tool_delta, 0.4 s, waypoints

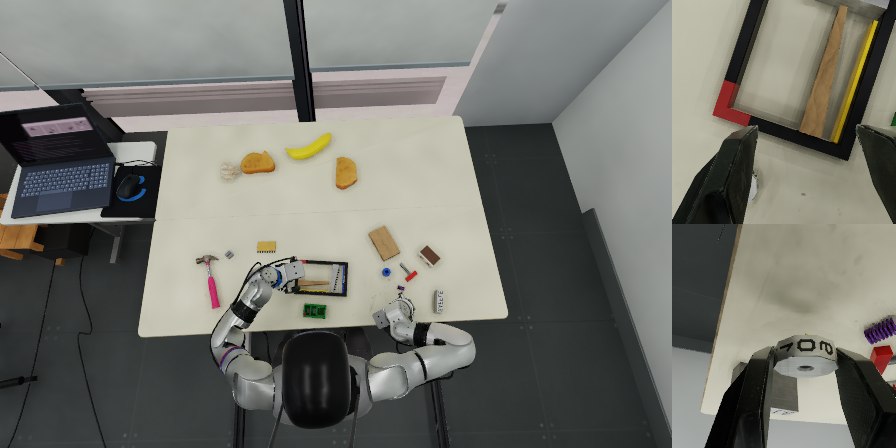R 220 1062 119, 35 92 19, -42 -2 91, 33. L -125 1040 203, 48 86 16, 28 2 -96, 57. Camera 1104, 0 94 35, 100 0 0

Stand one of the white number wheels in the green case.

R571535456495551520488 L464476474527499450501
